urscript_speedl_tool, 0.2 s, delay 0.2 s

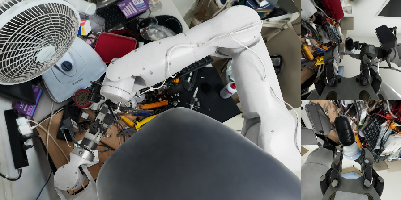R -77 799 184, 0 100 -1, 23 1 97, 53. L -160 801 145, 41 12 91, 0 -99 14, 60. Camera 1009, 0 97 23, 100 0 0

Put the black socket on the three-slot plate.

speedl(in_tool([0.000, 0.000, 0.000, 0.00, 0.00, 0.00]), a=5) # right
rq_move(180) # right
speedl(in_tool([0.006, -0.006, 0.084, 0.01, -0.08, 0.01]), a=5) # left
rq_move(129) # left
